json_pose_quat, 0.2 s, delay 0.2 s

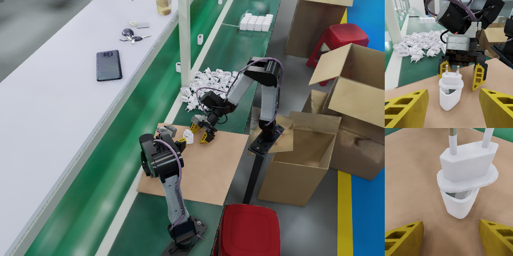R 255 -100 20, 16 83 -54, 97 -23 -6, 59. L 281 -2 102, -3 -99 -14, -100 2 7, 55. Camera -261 598 1102, 40 -51 -76, -79 -61 0
{"right": {"position": [0.255, -0.100, 0.020], "rotation": [0.319, -0.697, -0.533, -0.359], "gripper": 0.059}, "left": {"position": [0.281, -0.002, 0.102], "rotation": [0.487, 0.545, -0.521, 0.441], "gripper": 0.055}}

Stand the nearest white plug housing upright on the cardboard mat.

{"right": {"position": [0.253, -0.139, 0.076], "rotation": [0.323, -0.665, -0.542, -0.399], "gripper": 0.060}, "left": {"position": [0.278, 0.002, 0.119], "rotation": [0.483, 0.516, -0.536, 0.462], "gripper": 0.056}}
